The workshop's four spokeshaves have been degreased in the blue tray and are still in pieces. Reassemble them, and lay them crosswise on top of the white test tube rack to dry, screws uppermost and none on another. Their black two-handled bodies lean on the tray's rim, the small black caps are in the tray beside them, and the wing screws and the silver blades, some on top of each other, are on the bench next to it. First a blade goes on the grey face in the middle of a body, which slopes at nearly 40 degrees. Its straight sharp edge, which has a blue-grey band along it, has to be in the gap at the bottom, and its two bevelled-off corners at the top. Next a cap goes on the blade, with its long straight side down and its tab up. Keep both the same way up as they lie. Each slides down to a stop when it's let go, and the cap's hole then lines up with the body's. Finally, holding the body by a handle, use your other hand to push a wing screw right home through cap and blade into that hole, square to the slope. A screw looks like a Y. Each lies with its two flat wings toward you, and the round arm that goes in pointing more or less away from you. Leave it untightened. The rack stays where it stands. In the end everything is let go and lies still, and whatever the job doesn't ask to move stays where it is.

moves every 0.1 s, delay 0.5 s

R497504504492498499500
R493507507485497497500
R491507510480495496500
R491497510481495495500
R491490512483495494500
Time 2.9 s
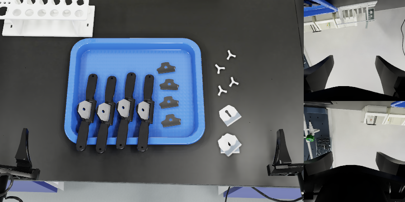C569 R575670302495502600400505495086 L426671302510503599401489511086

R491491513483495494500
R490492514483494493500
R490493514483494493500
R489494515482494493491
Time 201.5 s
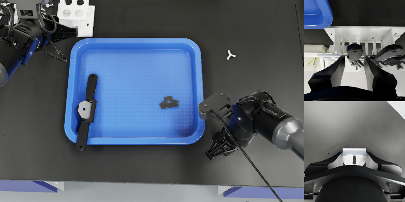C569 R547712305501600500419501442044 L437687372503567574400503502038

R467476506503490509500 L498483477
R464481507503490509500 L497496469497500500500
R461485509503490509500 L496506460496501501500
R464488508503491508500 L495509462496501501500
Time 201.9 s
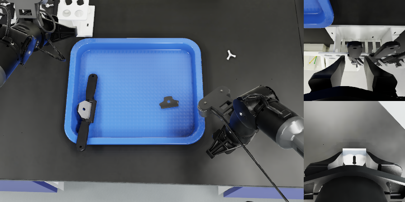C569 R546705305500600500421500438044 L437684370503567574400503502038

R461488509503491509500 L495510462497502501500
R457487511504491510500 L495512460497502500500
R460487512504492510500 L496513465497501500500
R458486513505492511500 L495515464497501500500
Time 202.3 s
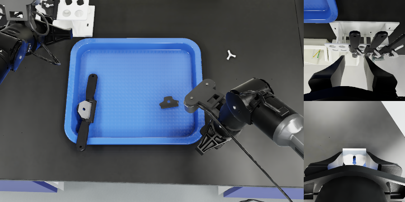C569 R536699307492600502429495430044 L436677363504566575400503502038

R456485513505491511500 L495516462497502501500
R458484512505491511500 L496516465497502501500
R456483512506491511500 L496516464496502501500
R454481512506491512500 L496517461496502500500
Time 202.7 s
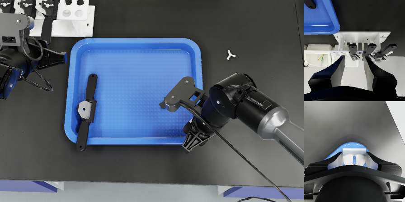C569 R525698309485599501437491423044 L435677350505567574400503504038

R457481512506492512500 L497518465496501500500
R455479512506492513500 L497520464495501501500
R452478513506491514500 L496520463494501501500
R457477511506492513500 L495520468494501501500
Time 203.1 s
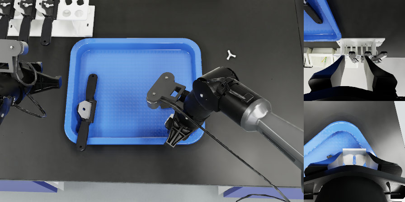C569 R514698311478598501446488417044 L433679338506566575400503506038

R455476511506491513500 L496520470493501501500
R452474511506491514500 L496520470493501501500
R457474510506492513500 L496520474492500501500
R456472509505492514500 L497520476492501501500
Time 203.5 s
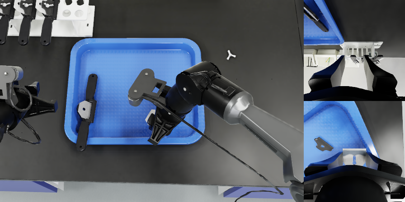C569 R503697314471596500455487412044 L433680326508564576400503508038

R452470510506491515500 L498520477492501501500
R458469508505492514500 L498520480492501501500
R459471506505492514500 L499519487492500501500
R460472505505492514500 L500517493492500502500
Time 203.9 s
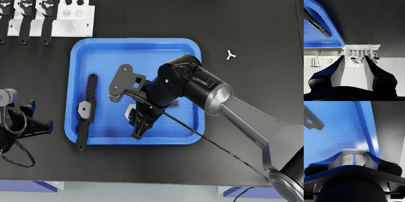C569 R491697317464593499465485407044 L431681317509564576400503509038

R464472504505493513500 L500516496492500501500
R468472503504494513500 L499516497492499501500
R471472503504495512500 L498516498493499501500
R473471503504495512500 L498516498493499501500
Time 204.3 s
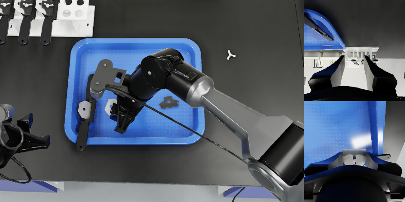C569 R479697320457590498475485404044 L431682310510564576401503510038

R476470502504496512500 L498513498494499501500
R478469500504497512500 L499510499495500501500
R480468500504498511500 L499507499497500501500
R479468502505498511500 L500504499
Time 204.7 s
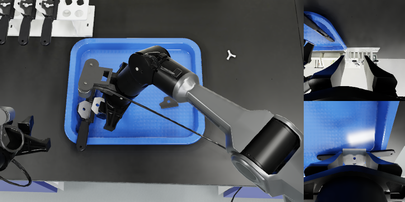C569 R471699322452588495483485402044 L431682310511564576401503511038

R479467503505498512500
R479467504505498512500
R482464503504500512500
R484462503504501511500
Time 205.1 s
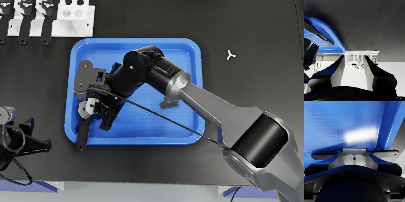C569 R468702322450586493488485402044 L431685309510567573401503511038

R485461502504501511500
R486461502504501510500
R486461502504501510500
R487461502504501510500
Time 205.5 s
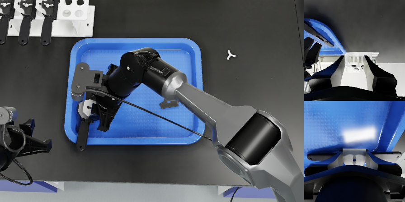C569 R465705323449586491492485401044 L431685309510568573401503511038

R489465502504501509500
R492473501503500506500
R496484501502500504500
R499494500
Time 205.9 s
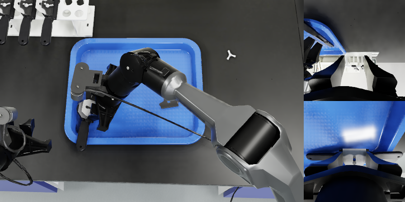C569 R465704323448585491492485401044 L431685309509568573401503511038

hold
R501502500
R501503500
R501502500
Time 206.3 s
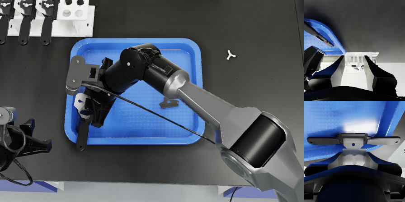C569 R461696324442581494492488401044 L431685309510568573401503511038

R501502500
hold
hold
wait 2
R499508500
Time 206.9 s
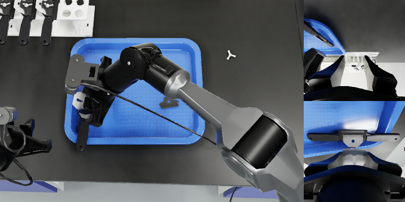C569 R461695323441581495493488401044 L431685309510568573401503511038

R498514499
R497515499
R497516499
R496516499
R497517498
R497517498
R498514498
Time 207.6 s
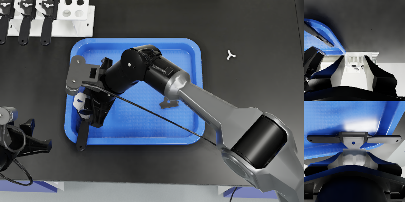C569 R461696324441580495492488401044 L431685309510568573401503511038

R497513498
R496513498
R496513498
R497510498
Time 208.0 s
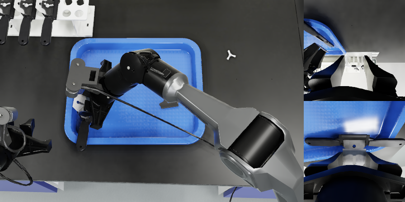C569 R460699324440580496492489401044 L431685309510568573401503511038

R498507499
R499505499
R499505499
R499505499
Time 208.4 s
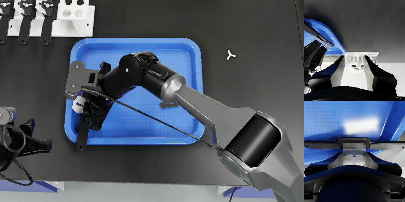C569 R459702323440580495492488401044 L431685309510568573401503511038

R499504499
R499502499
hold
hold
hold
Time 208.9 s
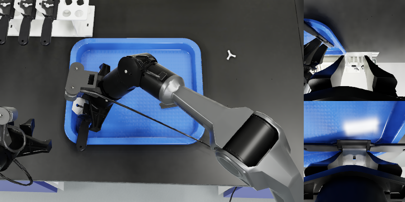C569 R459703323441580495492488401044 L431685309510568573401503511038

hold
hold
hold
hold
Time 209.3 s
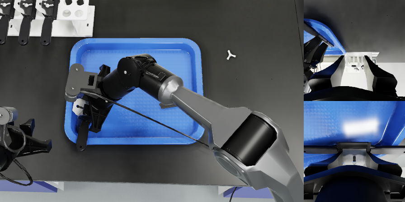C569 R459704323441581495492488401044 L431685309510568573401503511038

hold
R500500500500500499514
R500500500500500499508
hold
R503502500
R508494501
R512485502499502499500
R520483505498510497500
R527482508497517495500
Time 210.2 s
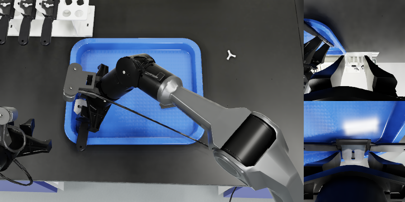C569 R458703323440580495492488401054 L431685309510568573401503511038

R530489509496521493500
R531496511496523492500
R531500512497523492500
R531502514497524493500
